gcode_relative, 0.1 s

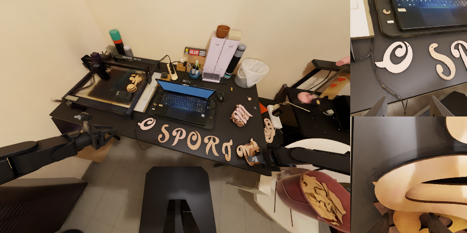R 288 -436 21, 2 0 -100, 100 -4 2, 34. L 402 310 204, 61 -53 -58, -50 -83 23, 38. Base. Camera 217 27 644, 50 -1 -86, 0 -100 1

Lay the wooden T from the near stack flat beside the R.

T1 G91 G1 X-0.3 Y-0.6 Z-0.3 A0.0 B0.0 C0.0 S17.6
T2 G91 G1 X0.0 Y0.0 Z0.0 A0.0 B0.0 C0.0 S38.7
